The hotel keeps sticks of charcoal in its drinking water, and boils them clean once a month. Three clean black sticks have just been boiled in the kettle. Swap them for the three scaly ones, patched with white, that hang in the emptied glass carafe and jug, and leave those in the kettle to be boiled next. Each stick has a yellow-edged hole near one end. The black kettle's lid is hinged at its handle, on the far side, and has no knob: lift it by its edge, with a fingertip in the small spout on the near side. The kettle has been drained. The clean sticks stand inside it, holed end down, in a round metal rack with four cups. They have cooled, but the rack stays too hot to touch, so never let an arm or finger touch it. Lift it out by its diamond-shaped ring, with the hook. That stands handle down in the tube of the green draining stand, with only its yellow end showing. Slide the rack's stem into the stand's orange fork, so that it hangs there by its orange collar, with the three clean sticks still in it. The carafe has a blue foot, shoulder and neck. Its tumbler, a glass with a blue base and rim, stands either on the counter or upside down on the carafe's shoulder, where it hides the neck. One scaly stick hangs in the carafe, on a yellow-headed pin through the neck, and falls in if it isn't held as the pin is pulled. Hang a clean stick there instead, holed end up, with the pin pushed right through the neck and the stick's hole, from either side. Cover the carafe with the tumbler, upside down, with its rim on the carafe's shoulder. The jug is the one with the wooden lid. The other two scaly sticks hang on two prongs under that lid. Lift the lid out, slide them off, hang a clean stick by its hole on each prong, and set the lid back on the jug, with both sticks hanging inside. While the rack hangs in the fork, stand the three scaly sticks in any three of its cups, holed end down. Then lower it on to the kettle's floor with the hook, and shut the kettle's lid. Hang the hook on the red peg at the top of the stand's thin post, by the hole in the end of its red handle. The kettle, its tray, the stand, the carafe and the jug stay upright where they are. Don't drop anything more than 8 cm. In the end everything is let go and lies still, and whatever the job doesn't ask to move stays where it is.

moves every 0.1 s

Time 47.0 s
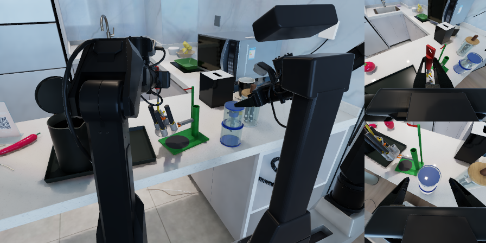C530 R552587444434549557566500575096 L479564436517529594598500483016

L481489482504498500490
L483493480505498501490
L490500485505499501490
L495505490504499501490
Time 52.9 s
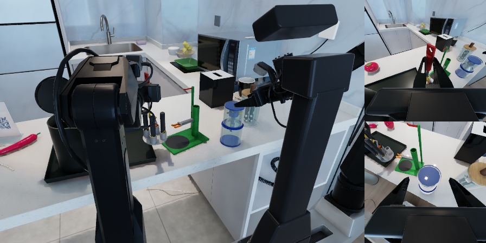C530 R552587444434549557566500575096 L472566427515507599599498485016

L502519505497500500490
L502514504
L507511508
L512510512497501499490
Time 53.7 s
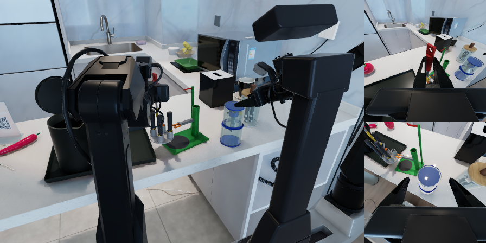C530 R552587444434549557566500575096 L479567432514507599599498486016

L514512513497501500490
L511512510497501500490
L507512507497501500490
L504511505497501499490
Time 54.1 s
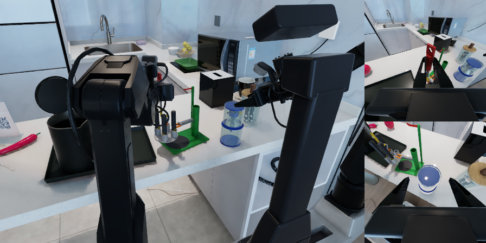C530 R552587444434549557566500575096 L482568434515507599599498486016

L502510504497501499490
L502510504
L502510504
L501510504
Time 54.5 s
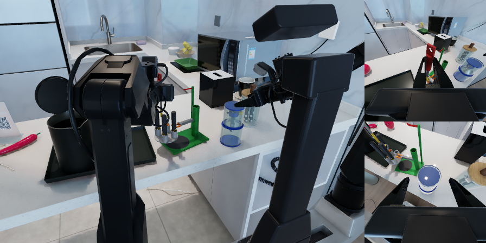C530 R552587444434549557566500575096 L482568435515508599599497486016

L501508503
L501505502
L501502501
hold
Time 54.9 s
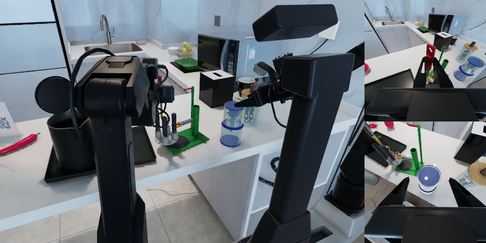C530 R552587444434549557566500575096 L482570435515510598599497486016

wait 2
L504500503
L507500507
L511501510
L512502512
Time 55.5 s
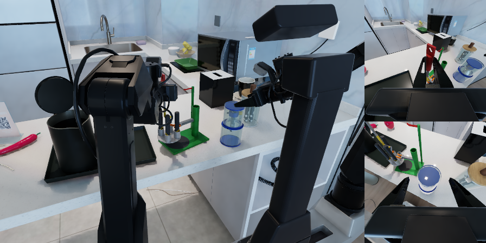C530 R552587444434549557566500575096 L485570438516509598599497485016

L512503511
L511503509
L510503508
L510502507
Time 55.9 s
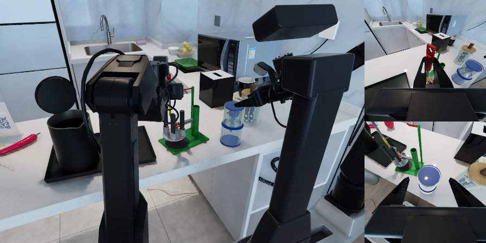C530 R552587444434549557566500575096 L489570441516509598599497485016

L510502507
L510502507
L506505505
L502507502
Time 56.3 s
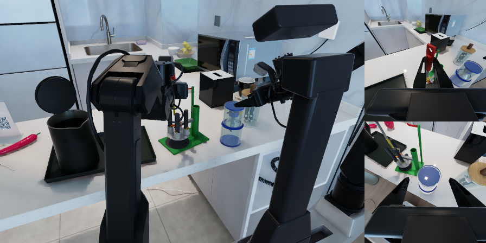C530 R552587444434549557566500575096 L492571443516509598599497484016

L499509501
L499509500
L499509500
L499510500
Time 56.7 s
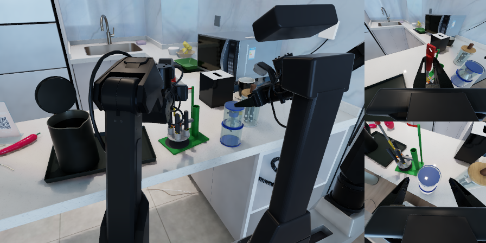C530 R552587444434549557566500575096 L492572444516508598599497484016

L499510500
L499510499
L499508499
L499507500
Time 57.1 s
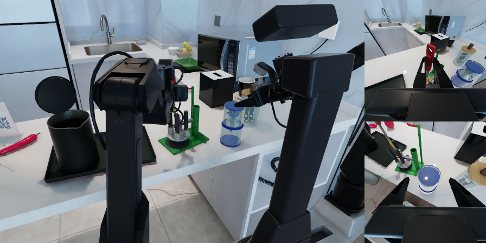C530 R552587444434549557566500575096 L492572444516507598599497484016

L499507500
L499507499
L499506500
L499504500
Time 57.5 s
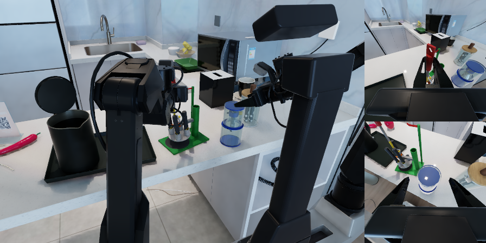C530 R552587444434549557566500575096 L492573444516508598599497485016

L499503500
hold
hold
hold
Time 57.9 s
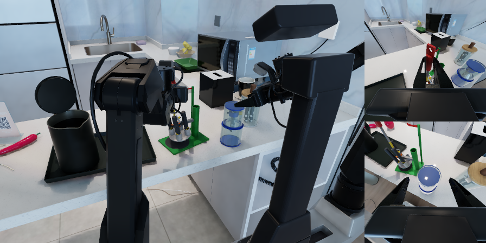C530 R552587444434549557566500575096 L492574444516509598599497485016

hold
L499498500
L498496499
L498493499
L497490498
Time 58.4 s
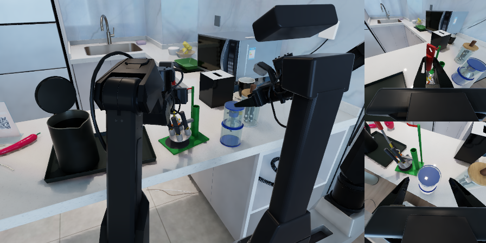C530 R552587444434549557566500575096 L492575444516511598599497485016

L496486498
L496481498
L497480497503500500490
L498482497504500500490
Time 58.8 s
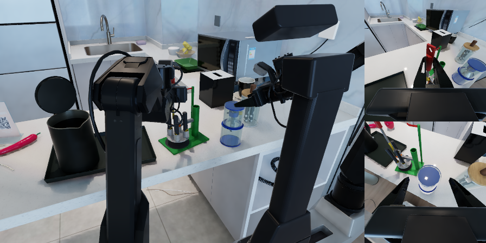C530 R552587444434549557566500575096 L492574444515513598599497485016

L498488497503500500490
L498492497
L498495497503500500490
L498496498503500500490
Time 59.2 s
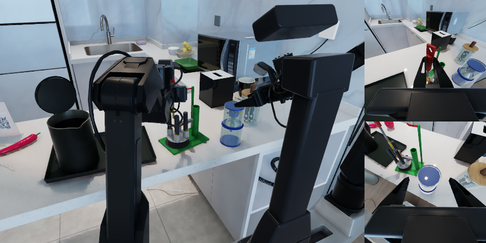C530 R552587444434549557566500575096 L491574444515511598599497485016

L498500499
L498501499
L498501499
hold
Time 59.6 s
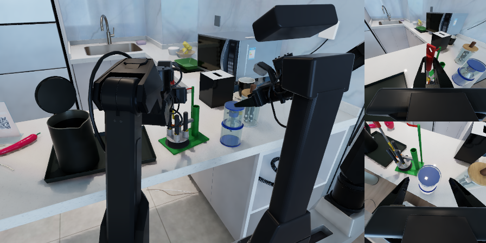C530 R552587444434549557566500575096 L491574443515510598599497485016

hold
hold
hold
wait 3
L498504499
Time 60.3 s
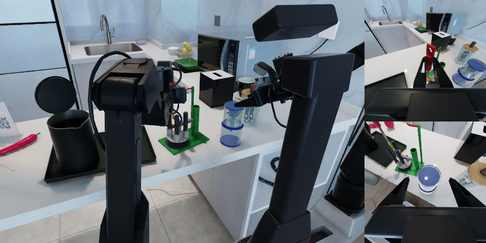C530 R552587444434549557566500575096 L491574443515509598599497485016

L496508498
L494507497
L493503495
L493500495
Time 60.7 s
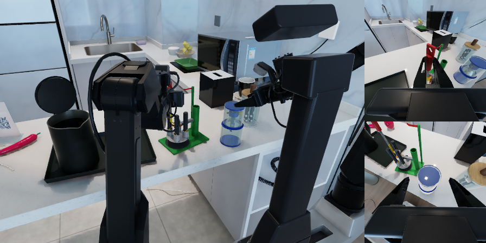C530 R552587444434549557566500575096 L489577442515510598599497485016

L492497494
L494489495
L497481496
L499464496
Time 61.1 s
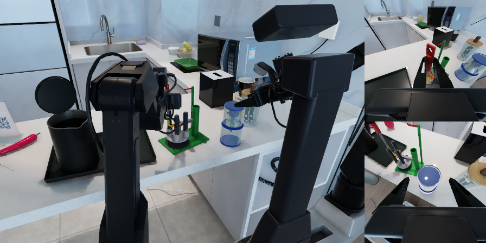C530 R552587444434549557566500575096 L487578441515514598599497485016

L499450497504500500490
L502438502505500500490
L505436507504500500490
L511453521504500500490
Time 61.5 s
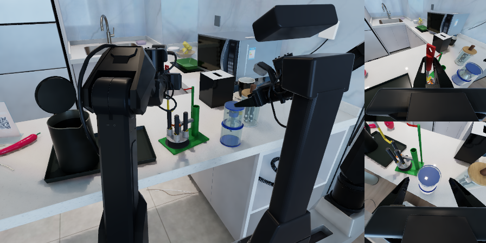C530 R552587444434549557566500575096 L487561444515513598599498485016

L517472531503500501490
L522497538
L524516541497501501490
L518532530497501501490
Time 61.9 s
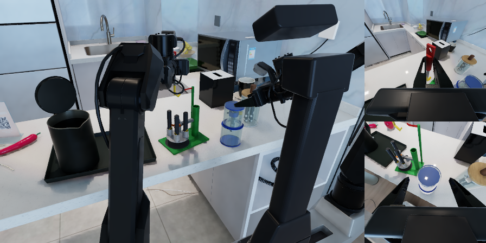C530 R552587444434549557566500575096 L494557457515510598599499485016

L512541517497501501490
L506545507497500501490
L504543502
L503541500
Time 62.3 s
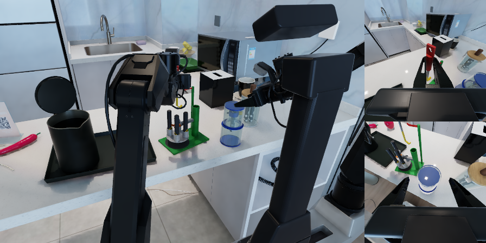C530 R552587444434549557566500575096 L495571460515511598599500485016

L503541500
L503543500
L504545500
L505537501
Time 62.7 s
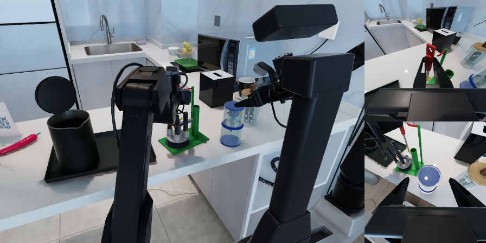C530 R552587444434549557566500575096 L495585460515511598599500485016

L507528502
L509514503
L510505504
L510501504
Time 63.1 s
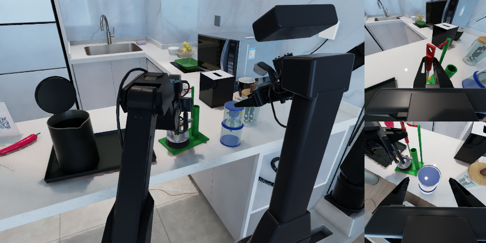C530 R552587444434549557566500575096 L497591461514513598599500485016

L509501504
L507501502
L505501501
L504500500
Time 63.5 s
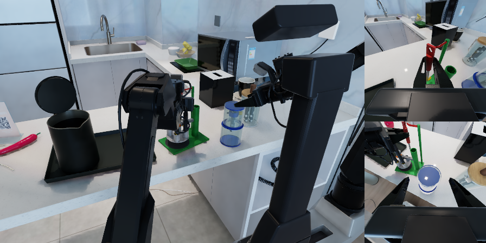C530 R552587444434549557566500575096 L498591462515512598599500485016

L504500500
L504499500
L504499500
L503499500
hold
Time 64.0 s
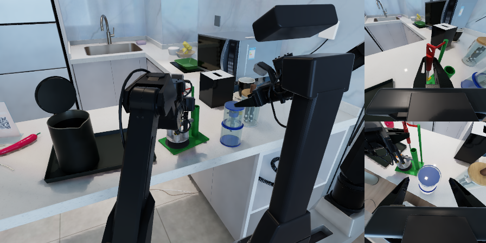C530 R552587444434549557566500575096 L499591462515512598599500485016

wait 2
L501500500
L502501501
L502501501
hold
L502501501
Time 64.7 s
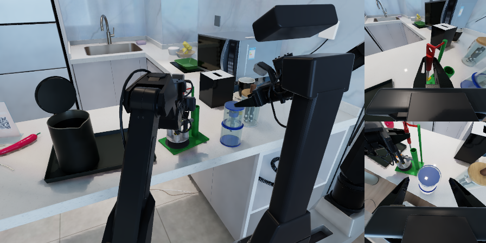C530 R552587444434549557566500575096 L499591463515512598599500485016

L503501502
L504501502
L504501502
L504501503
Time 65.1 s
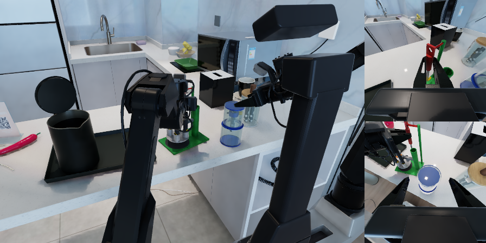C530 R552587444434549557566500575096 L501591463515512598599500485016

L504501503
L505502503499500500490
L506504503497500500490
L505503503
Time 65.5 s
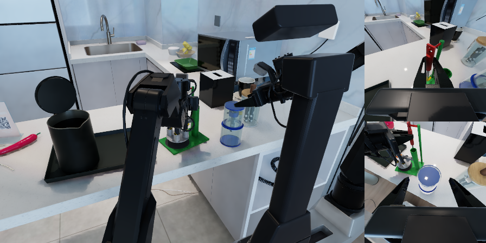C530 R552587444434549557566500575096 L503592464515515598599500485016

L505502503497501500490
L505503503496500500490
L500500500500500500490
L500500500500500500490
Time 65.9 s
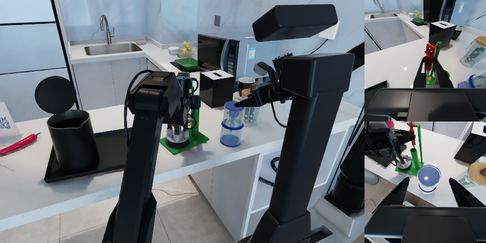C530 R552587444434549557566500575096 L504592465515516598599499485016

hold
hold
hold
hold
L499500500500500500514
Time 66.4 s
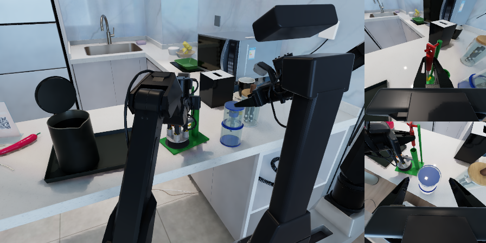C530 R552587444434549557566500575096 L504592465515517597599500485017

L499500500500500500511
L499500500500500500508
hold
hold
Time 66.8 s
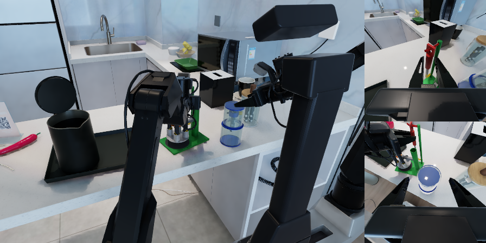C530 R552587444434549557566500575096 L504592465515517597599500485026

hold
L498495491
L496490481
L494483464501500500508
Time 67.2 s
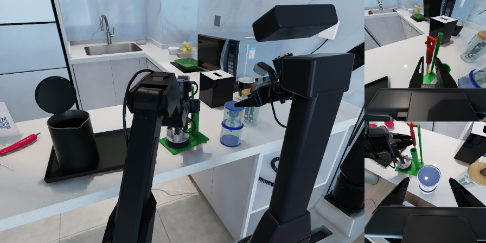C530 R552587444434549557566500575096 L503595461515520597599500485028

L493470453503500499508
L492469445504500499517
L492470441504500499514
L483485431502501500528
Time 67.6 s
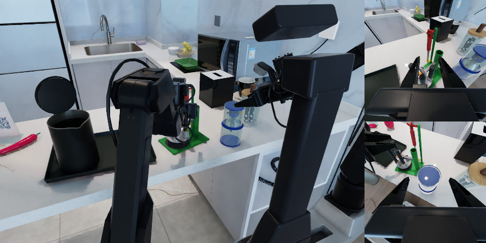C530 R552587444434549557566500575096 L499590441514520597599500485051

L474496423501502500522
L474502435501502500521
L478501452501501500511
L487498470501500500508
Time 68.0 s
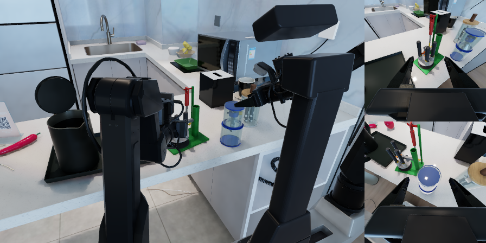C530 R552587444434549557566500575096 L491594419517522596598500483077

L491496480
L495494490
L497493496
L499493498
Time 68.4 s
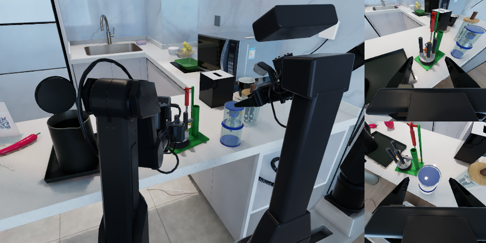C530 R552587444434549557566500575096 L490594416516522596599500483080

L500493498
L500493498
L499493498
L499494499
L500497499
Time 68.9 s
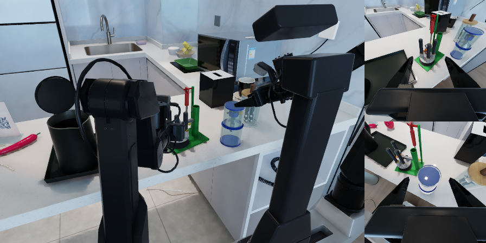C530 R552587444434549557566500575096 L490593416516521596599500483080

hold
hold
hold
R496508503
R493516507
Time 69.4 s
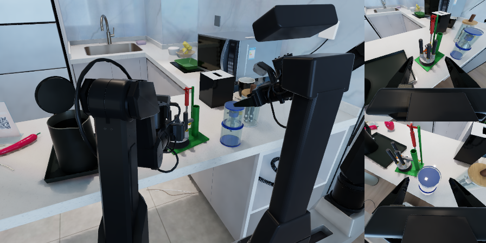C530 R551588445434548558566500575096 L490593416516521596599500483080

R490527509
R489532510
R490528509
R493524507
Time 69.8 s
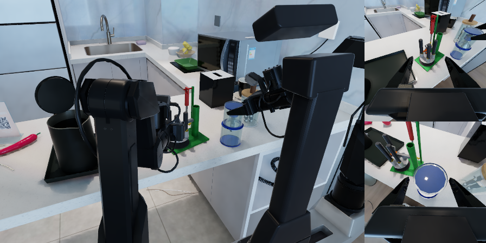C530 R547597448434548557566500575096 L490593416516521596599500483080

R495515505
R497511503
R499505502500499499466
R500503501500499499466
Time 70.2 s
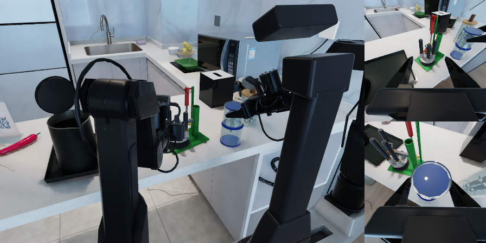C530 R546601449434549557565500576079 L490593416516521596599500483080

R500501501500500500479
R500500500500500500487
R500501500500500500487
R500501500500500500487
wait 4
R499492500
R498483501
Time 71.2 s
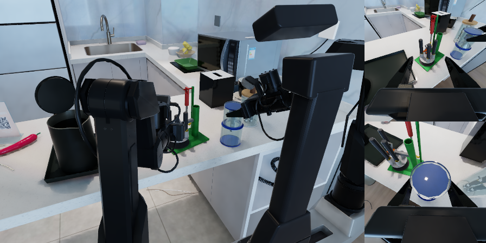C530 R546601449434550556565500576075 L490593416516521596599500483080

R498472501
R498462501
R497456502503500504490
R497456502503500504490
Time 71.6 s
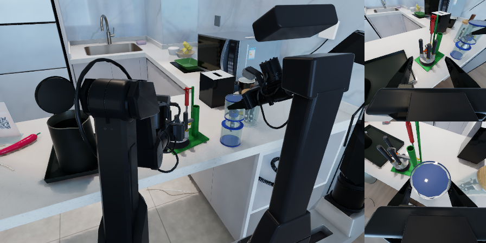C530 R546592449436553555565500576075 L490593416516521596599500483080

R497456502503500504490
R497453501503500504490
R503455500503500504490
R508459499503500504490
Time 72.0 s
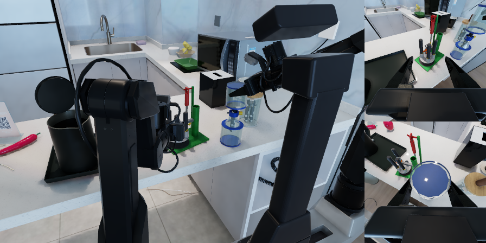C530 R547580449435552555565500576075 L490593416516521596599500483080

R524471498503500503490
R537480498503500503490
R561493505503508502490
R577502512502515501490
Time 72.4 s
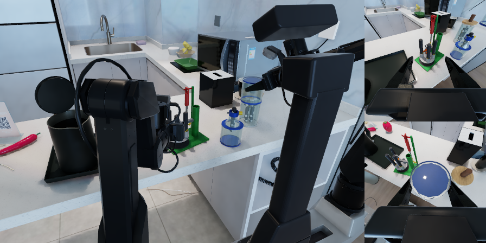C530 R564577450437551558568500573075 L490593416516521596599500483080

R578512522502523500490
R571519529503527500490
R557524530502525500490
R548525529501522500490
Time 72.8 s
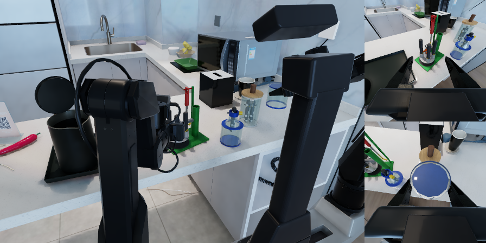C530 R590586460460551576588499547075 L490593416516521596599500483080

R538524530502518501490
R534524531502517501490
R531525529501516501490
R530525527501515501490
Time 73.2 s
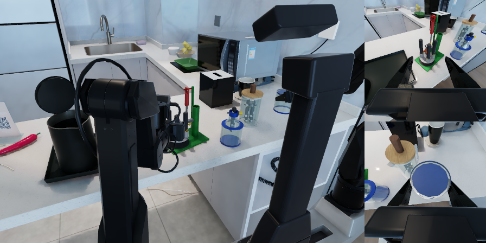C530 R603597471478551583597500526075 L490593416516521596599500483080

R528535521501513501490
R527543516502512501490
R516544507500507500490
R505539501
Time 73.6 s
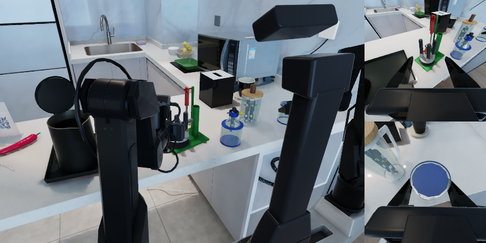C530 R611614476489551586599500513075 L490593416516521596599500483080

R499523501
R499516502
R499509502
R499505502
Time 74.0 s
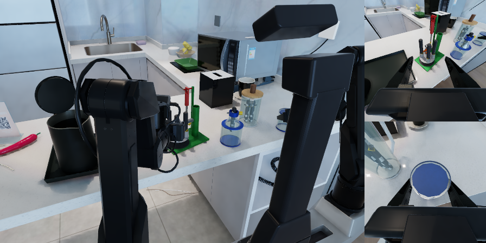C530 R612621476489550586599500513075 L490593416516521596599500483080

hold
hold
hold
hold
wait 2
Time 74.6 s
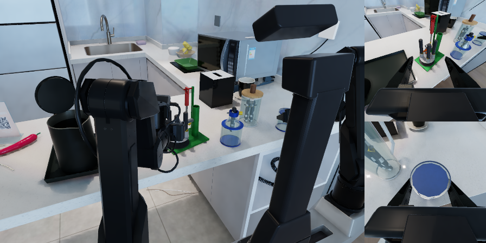C530 R612621476489549586599500513075 L490593416516521596599500483080

R499499500501499500520
R499499500501499500520
R500500500500500500514
R500502499
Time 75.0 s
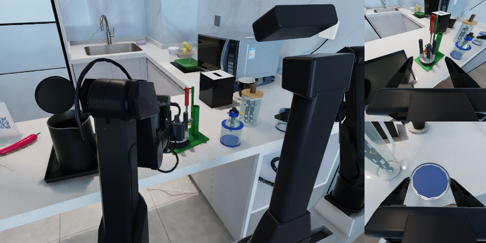C530 R611620477489548587599500513093 L490593416516521596599500483080

hold
hold
hold
R501493495
R502486489
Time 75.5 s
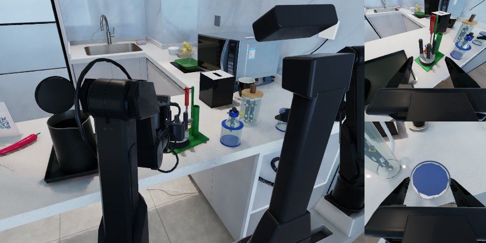C530 R612619475489549586599500513093 L490593416516521596599500483080

R502475486
R503470484
R503471487
R502474490
